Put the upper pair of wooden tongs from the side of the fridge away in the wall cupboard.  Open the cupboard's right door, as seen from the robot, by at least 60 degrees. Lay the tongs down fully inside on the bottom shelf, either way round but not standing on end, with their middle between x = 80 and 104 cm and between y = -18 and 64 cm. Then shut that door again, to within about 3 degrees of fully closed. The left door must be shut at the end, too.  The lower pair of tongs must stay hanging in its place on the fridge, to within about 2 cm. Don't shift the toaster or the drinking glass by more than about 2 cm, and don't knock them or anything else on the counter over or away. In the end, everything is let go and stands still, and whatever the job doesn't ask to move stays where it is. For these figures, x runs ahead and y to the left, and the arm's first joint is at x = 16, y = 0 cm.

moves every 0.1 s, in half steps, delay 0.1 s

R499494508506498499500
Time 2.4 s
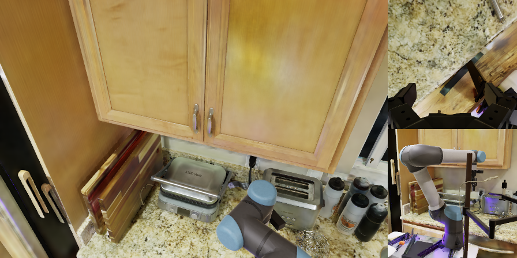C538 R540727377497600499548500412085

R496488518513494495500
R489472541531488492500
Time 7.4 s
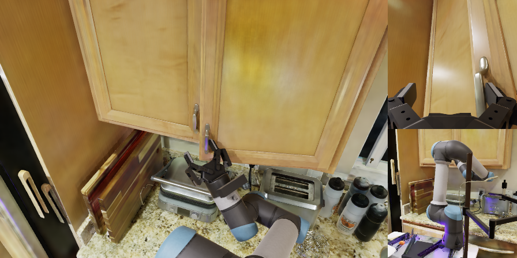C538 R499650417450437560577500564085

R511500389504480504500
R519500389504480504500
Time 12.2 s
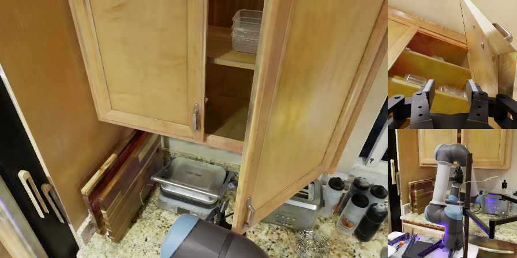C538 R526672378523406527575500434040

R570498418502522498500
R573498426502526498500
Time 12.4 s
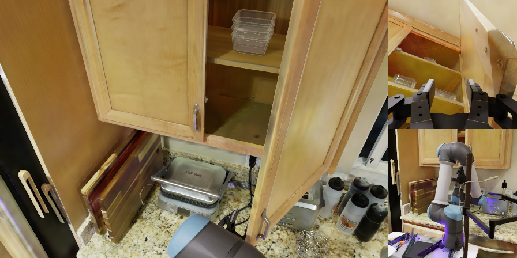C538 R534672368524406524570500428040

R573498430502526498500
R554500450500520498500
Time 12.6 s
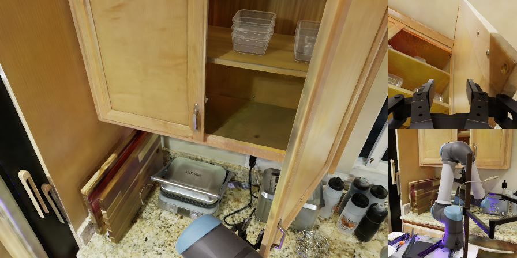C538 R539672363526406522565500424040

R536500466500512498500
R514500485
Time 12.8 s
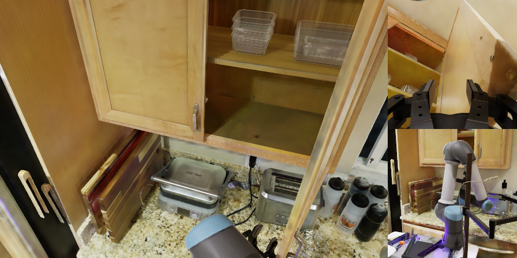C538 R545672358527406520559500420040

R505500493
hold
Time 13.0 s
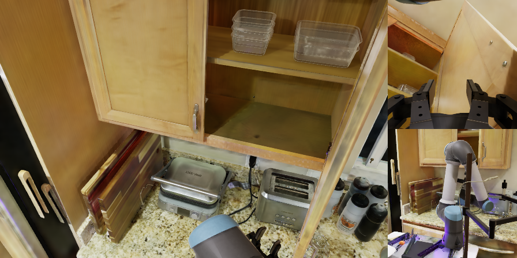C538 R545672357527406519559500419040

hold
hold
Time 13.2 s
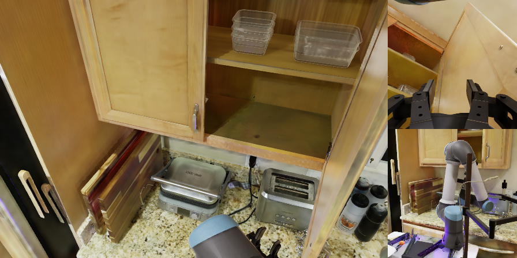C538 R545672357526406519559500419040

hold
R491500511498496502500
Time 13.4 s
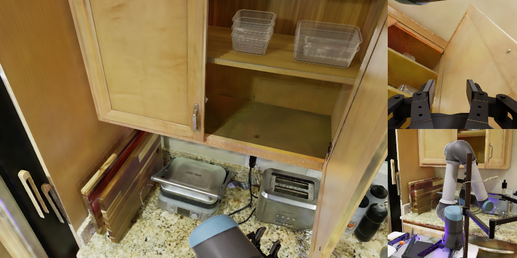C538 R545672357526406519559500419040

R482500520496492504500
R457500543487478509500
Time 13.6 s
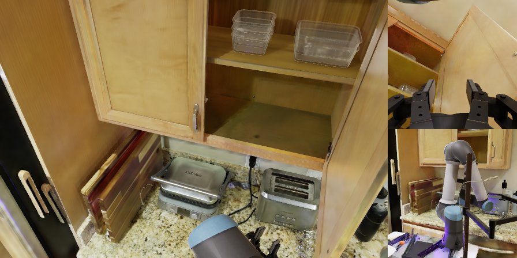C538 R544672359527406521561499421040

R438500561482470512500
R411500586476458515500
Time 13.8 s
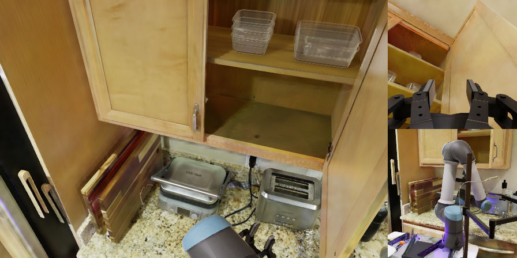C538 R540672362528408526566498424040

R400500597474452515500
R391500602472448517504
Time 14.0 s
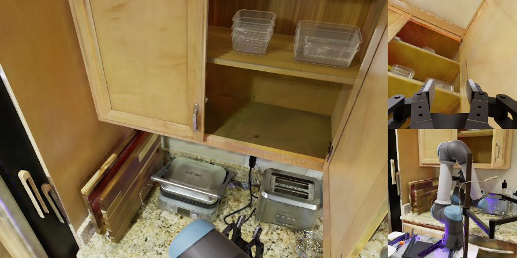C538 R532672370528411537575496434040

R391500602472448517500
R388498600468452514505
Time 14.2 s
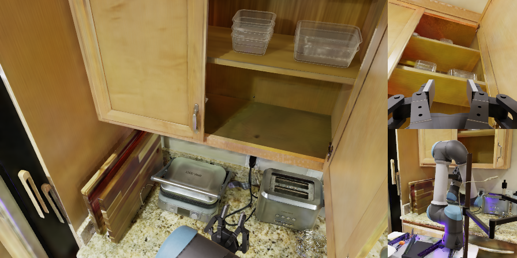C538 R523672380525417549585495448043

R386496595466452512500
R381494589463454510500
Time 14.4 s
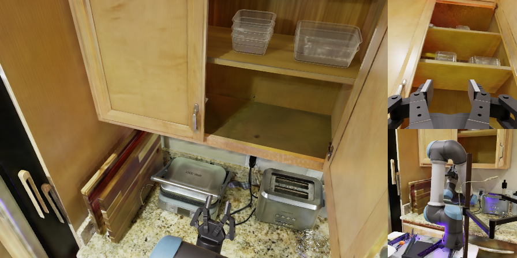C538 R510672391519426564594495466046

R377492586461454508500
R372490580457458503500
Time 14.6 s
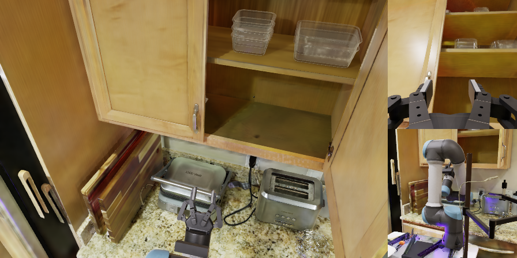C538 R502672397513433573597494478046

R370488576456458501500
R367486569452460496500
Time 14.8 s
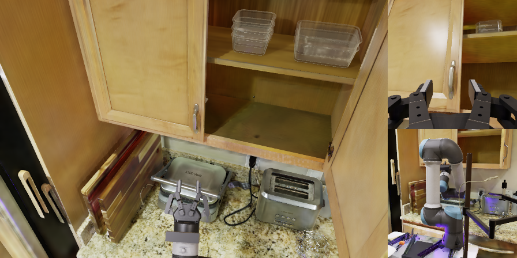C538 R487671407500447585600493495046

R366484565450462494500
R364482561451462490500
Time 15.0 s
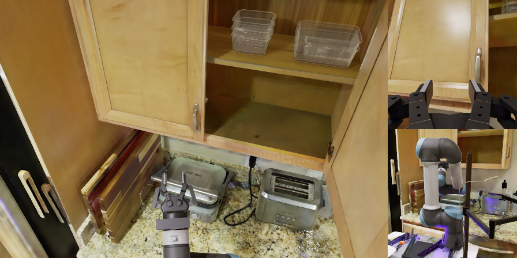C538 R475670413489462592599492509046

R364482559451462490500
R361482554449460488500
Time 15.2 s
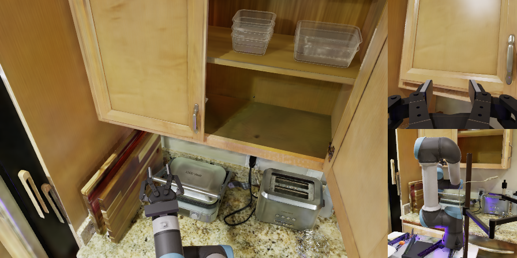C538 R466669417480473594598491519046

R358484548449460488500
R353488531451458484500
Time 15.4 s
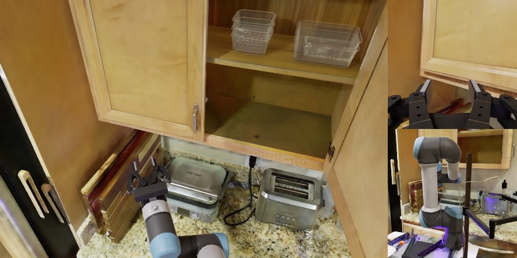C538 R450667424464495593593493536046

R351494517454456481500
R352500493458452477500
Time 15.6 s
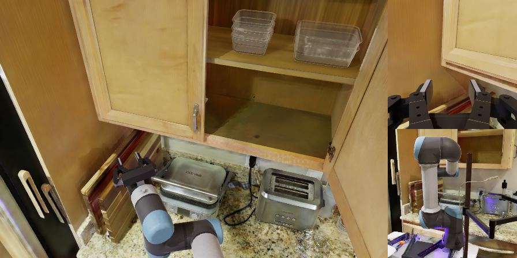C538 R440667426455507589589494546046

R351504479461450473500
R356510457465450472500
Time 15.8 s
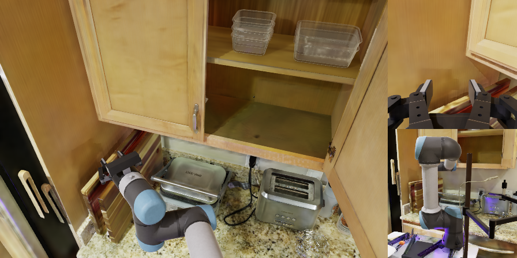C538 R423667424440526576578495563046

R359514447469450470500
R365518434473448471500
